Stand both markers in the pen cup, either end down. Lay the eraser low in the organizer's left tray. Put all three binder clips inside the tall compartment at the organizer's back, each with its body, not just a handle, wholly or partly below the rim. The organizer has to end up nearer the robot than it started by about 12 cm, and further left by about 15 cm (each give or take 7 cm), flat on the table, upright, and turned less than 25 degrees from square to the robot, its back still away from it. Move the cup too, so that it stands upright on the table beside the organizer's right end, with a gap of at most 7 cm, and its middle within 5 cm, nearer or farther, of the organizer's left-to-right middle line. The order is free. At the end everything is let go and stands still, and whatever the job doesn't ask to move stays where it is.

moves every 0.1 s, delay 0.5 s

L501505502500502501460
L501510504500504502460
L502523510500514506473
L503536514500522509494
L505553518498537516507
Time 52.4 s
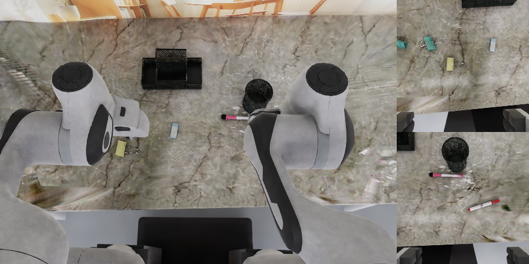C571 R556707322500600501600500500078e555623206 L449711321501600496600499496080e444623209

L506565520495548521500
L506571518490557525500
L506573516486562526500
L505573513480562527500
L503572511477560527500
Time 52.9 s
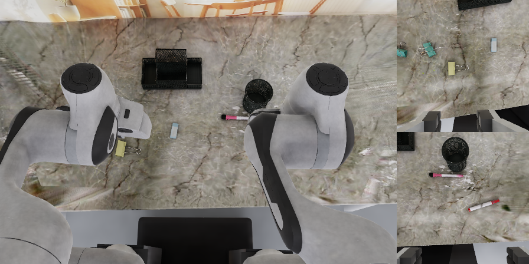C571 R556707322500600501600500500078e555623206 L449716324495600498598505483032e444621214

L502568510475553525500
L502564512474546522500
L501558511476536518500
L500553510478529516500
L499545509482522513500
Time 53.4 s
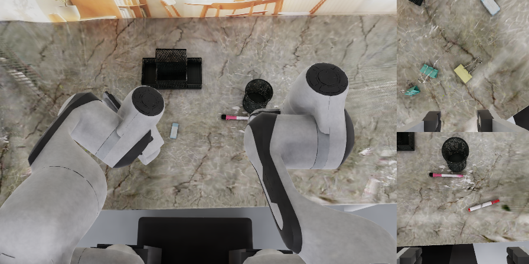C571 R556707322500600501600500500078e555623206 L451738328460592504556528422032e448617238

L500539508485517511500
L501530507490511508500
L501522506493508506500
L501514505495505504500
L500508504497503503500
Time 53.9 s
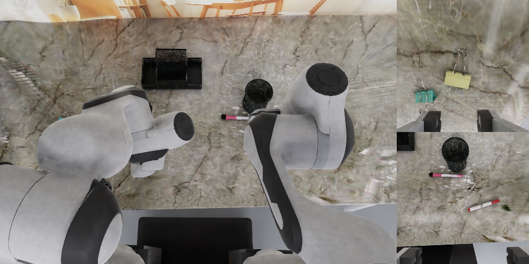C571 R556707322500600501600500500078e555623206 L451758329439579508502512401032e451620265

L500504503498503502500
L500503503499502502500
L500502502499502502500
L500503501499502502500
L500503501
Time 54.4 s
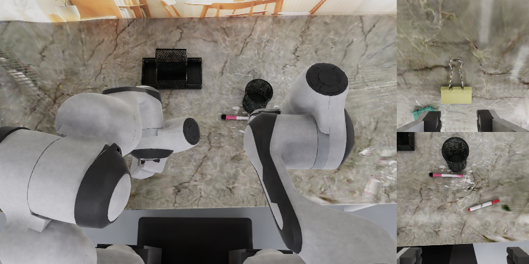C571 R556707322500600501600500500078e555623206 L451767330435575508490501401032e452625278

L500503500
hold
hold
hold
hold
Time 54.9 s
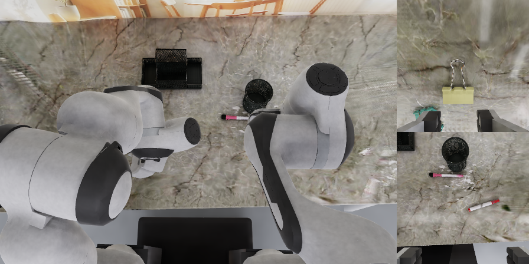C571 R556707322500600501600500500078e555623206 L451767331434574508489501401032e452626279

hold
L499504501
L499509501
L499518501
L498526501
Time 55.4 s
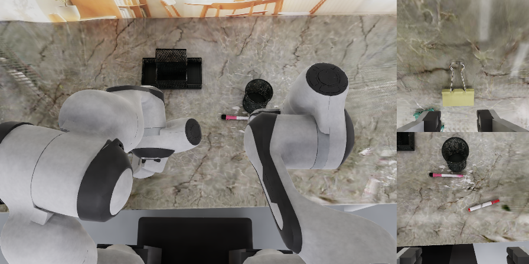C571 R556707322500600501600500500078e555623206 L451768331433574508488500401032e452626281

L497529501
L497530501
L497527502
L498523502
L499517502
L500512501
L500507501
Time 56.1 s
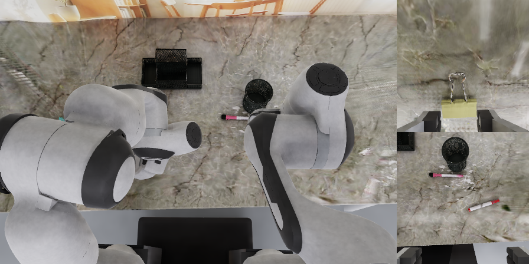C571 R556707322500600501600500500078e555623206 L451773331433573509486499401032e452629286

L499504501
L499502501
L498502501
L499502500
L499502500
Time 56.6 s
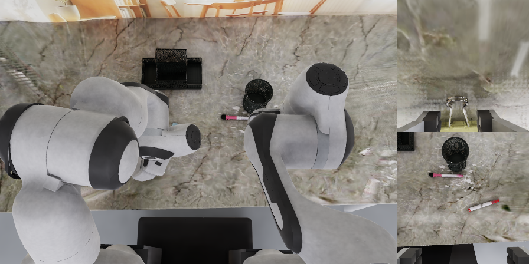C571 R556707322500600501600500500078e555623206 L451780332433573508487499401032e452634292

L500502499
hold
hold
hold
hold
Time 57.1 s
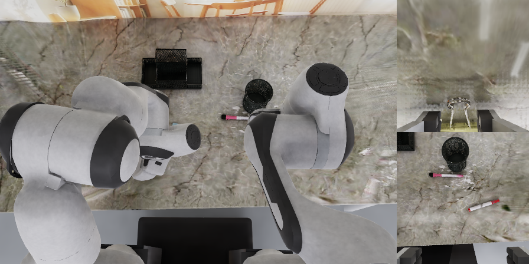C571 R556707322500600501600500500078e555623206 L450780332432573508487500401032e453634293

hold
L500500499500501500495
L500500499500501500495
L500500499500500500491
L500499499500500500491
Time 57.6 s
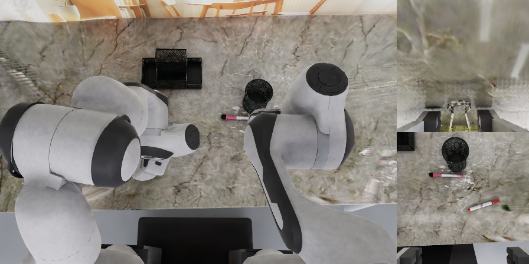C571 R556707322500600501600500500078e555623206 L450781332433574508488500401032e453635293

L500499499500500500495
L500499499500500500494
L500499499500500500495
L500499499500500500495
L500493499500500500506
L500487499
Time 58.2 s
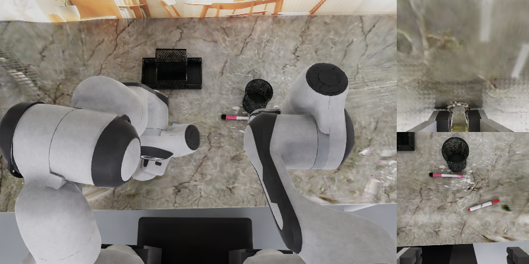C571 R556707322500600501600500500078e555623206 L451781332433574509487500401014e453635293

L502474506504497498500
L505461513508494496500
L512449531517487490500
L518441545525481485500
L522440558534473479500
L524442568539467474500
L524448573540462468500
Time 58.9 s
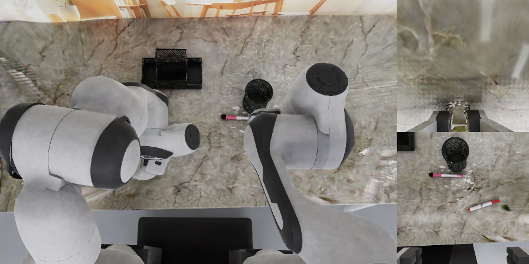C571 R556707322500600501600500500078e555623206 L451779333434574509488502401014e453633291

L524454574540458464500
L524459575537456461500
L525462577535455458500
L525465576530458458500
L525469576526461459500
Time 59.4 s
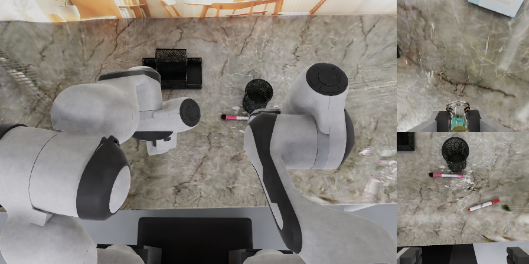C571 R556707322500600501600500500078e555623206 L460761352449583523520537409014e451626280

L524476573520466463500
L523481570516471466500
L521487564512477472500
L519490560509481476500
L516495552506486482500
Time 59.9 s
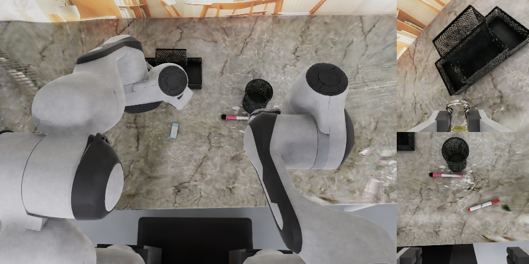C571 R556707322500600501600500500078e555623206 L470746376475587542576545453014e449625278

L515498546504489486500
L512503534503493490500
L510506525502495493500
L507505517502497496500
L504502513501498497500
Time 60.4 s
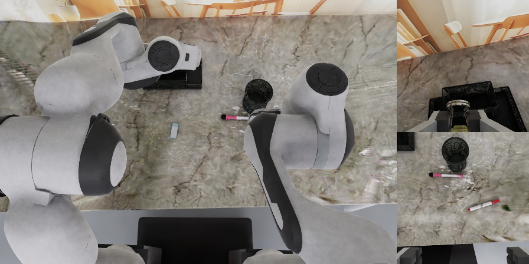C571 R556707322500600501600500500078e555623206 L479737399494583555599511493014e448630288

L502498511
L501496510
L501496509
L501497509
L501498508
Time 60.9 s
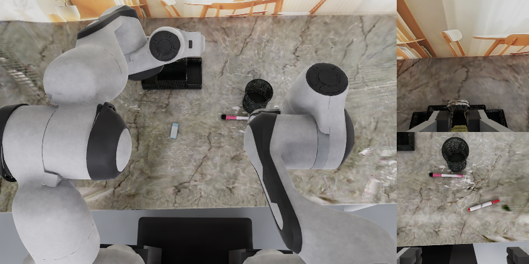C571 R556707322500600501600500500078e555623206 L482738406498583556600502501014e449635294

L501499505
L501500503
hold
hold
hold
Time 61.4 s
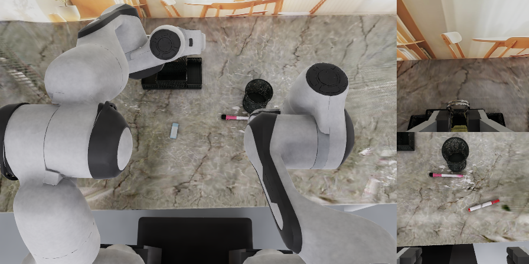C571 R556707322500600501600500500078e555623206 L482738408499582557600501501014e449635294

hold
hold
L501505499
L500510498
L500523498
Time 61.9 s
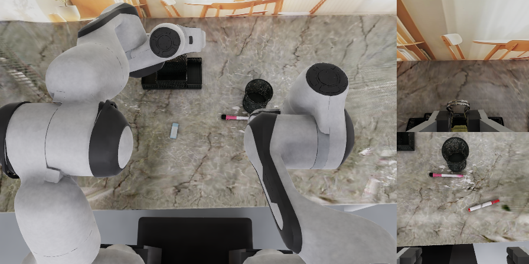C571 R556707322500600501600500500078e555623206 L483738409499582557600500502014e449636295

L500533498
L500539500
L500540502
L500536504
L500532504
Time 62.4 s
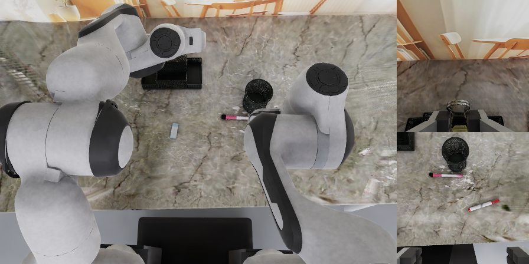C571 R556707322500600501600500500078e555623206 L483739409500582557600500501014e449637296

L499526505
L499522505
L499517505
L498514504
L498510503
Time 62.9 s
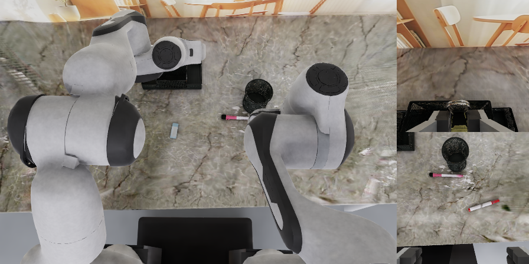C571 R556707322500600501600500500078e555623206 L483753408500583556600500501014e453643301

L498506503
L498503503
L497500503
L497499502
L497499501
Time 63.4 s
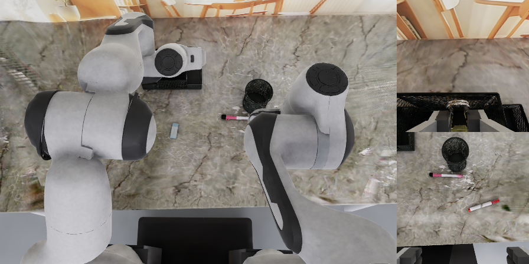C571 R556707322500600501600500500078e555623206 L483761408500583556600500501014e457648305

L497499501
L498499501
hold
hold
hold
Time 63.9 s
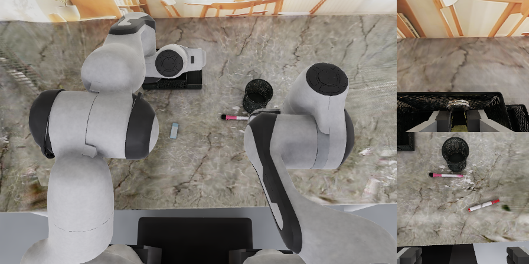C571 R556707322500600501600500500078e555623206 L484763408500583556600500501014e458649306

hold
hold
L499500500500500500514
L500500500500500500512
L500500500500500500508
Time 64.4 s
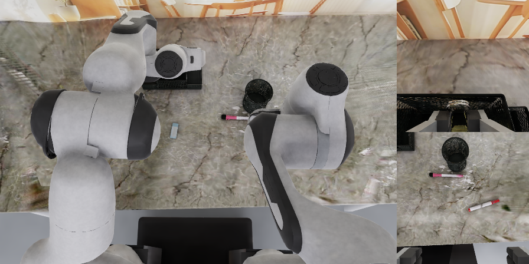C571 R556707322500600501600500500078e555623206 L483762409499582557600500502014e458649306

hold
hold
hold
L500494498
L500487497
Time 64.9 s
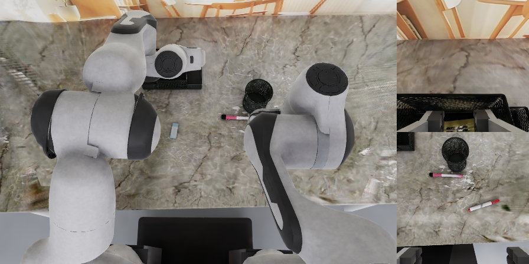C571 R556707322500600501600500500078e555623206 L483762409499582557600500502026e458649306

L500473494
L500460492
L499460483499499500540
L496465473497497500540
L495484455492489495527
L495499442488482490505
L496513425481467483500
L496520413476455478500
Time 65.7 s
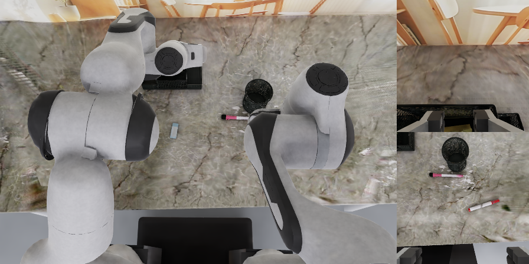C571 R556707322500600501600500500078e555623206 L484757410501581558600498501033e457647304

L496521406472445477500
L495519403470440478500
L494516406472441483500
L494514411473445487500
L495511419477453492500
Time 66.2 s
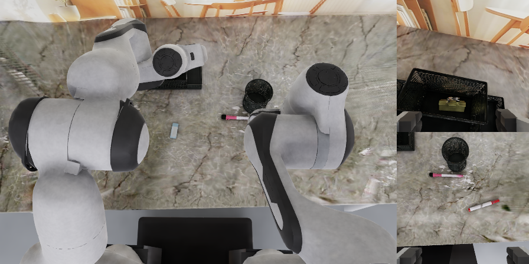C571 R556707322500600501600500500078e555623206 L485755398501587550596486523066e454639298

L496510427480460495500
L496507437485470498500
L496506444488478499500
L496503455491485500500
L496500462493490500500
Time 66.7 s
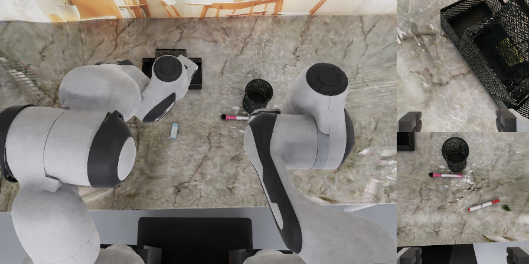C571 R556707322500600501600500500078e555623206 L484764371501598518550484585066e451633291

L497497471494495500500
L498495477495497501500
L498494480496499501500
L498494481496499501500
L498495481496500501500
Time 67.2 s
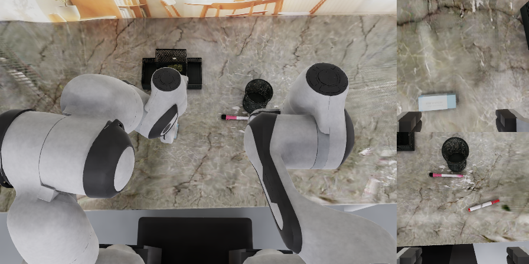C571 R556707322500600501600500500078e555623206 L484769356501600504518495598066e451631288

L498495481496500501500
L498495484
L498496490
L497497495
L497499499
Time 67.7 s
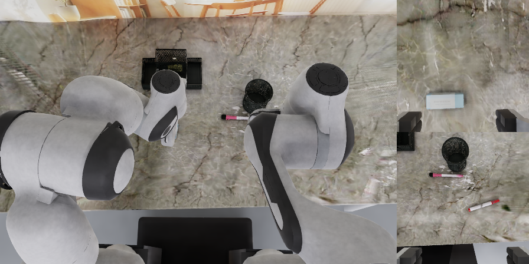C571 R556707322500600501600500500078e555623206 L483769354501600503514497599066e451630287

L498501501
L499502502
L501502502
L502502502
L502502502
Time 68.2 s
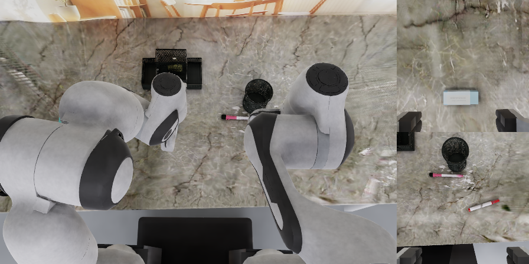C571 R556707322500600501600500500078e555623206 L483768349500600500514500599066e452628284

L502502502
L501502502
L501502502
L501502502
L501502502
L501502502
L501502502
L501502502
L501501502
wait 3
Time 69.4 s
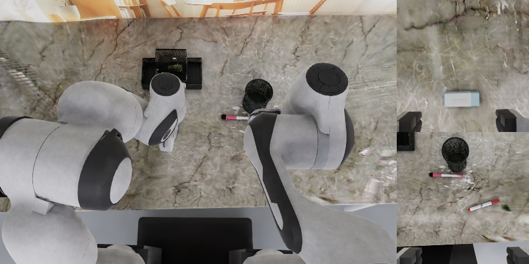C571 R556707322500600501600500500078e555623206 L483768349500600500515500599066e451628284

hold
hold
L500505500
L500510500
L500520500
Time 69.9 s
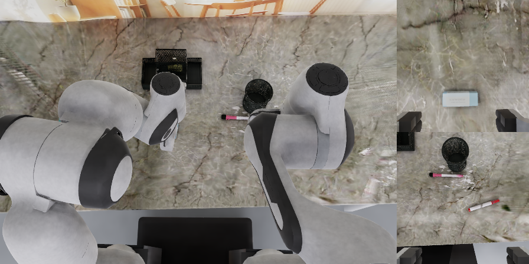C571 R556707322500600501600500500078e555623206 L483768349500600500515500599066e451629285

L500528501
L500530502
L501530502
L501525503
L501521503
L501514503
L500510503
L500505503
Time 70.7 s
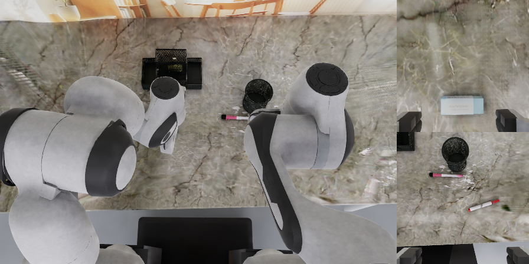C571 R556707322500600501600500500078e555623206 L483775349501600499515501599066e452632290

L500502503
L500501502
L499501502
hold
hold
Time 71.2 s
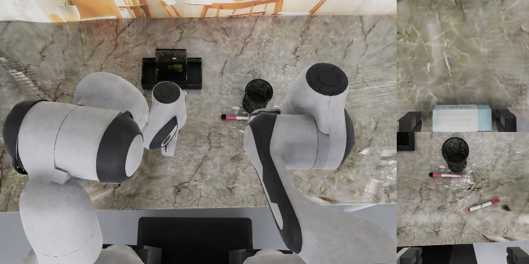C571 R556707322500600501600500500078e555623206 L483781349501600498515501599066e454636295

hold
hold
hold
hold
hold
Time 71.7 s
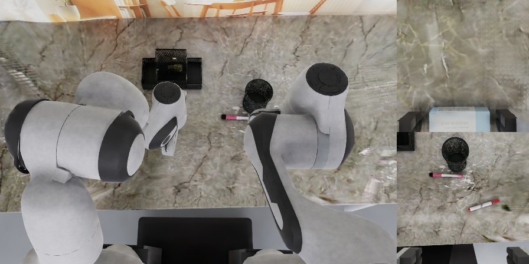C571 R556707322500600501600500500078e555623206 L483782349500600499515501599066e454637295

L500499500500500500495
L500499500500500500495
L500499500500500500493
L500500500500500500493
L500500500500500500495
L500500500500500500493
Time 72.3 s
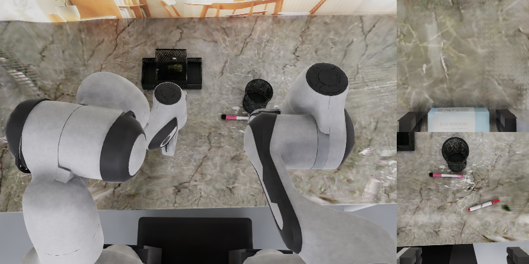C571 R556707322500600501600500500078e555623206 L483782349500600500514500599064e455637295

L500500500500500500495
L500500500500500500495
L500494500500500500506
L500488500
L500471501500499499500
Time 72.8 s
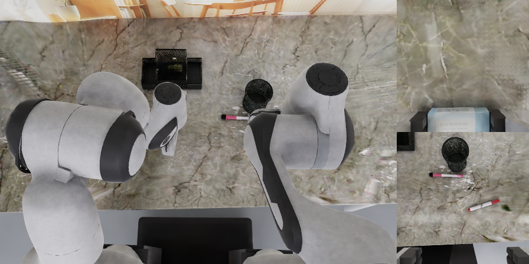C571 R556707322500600501600500500078e555623206 L483782349500600500514500599050e455637295

L499455501500499498500
L493440508500498496500
L485432514499498495500
L474440527499497494500
L467452538498497492500
L464465552498496490500
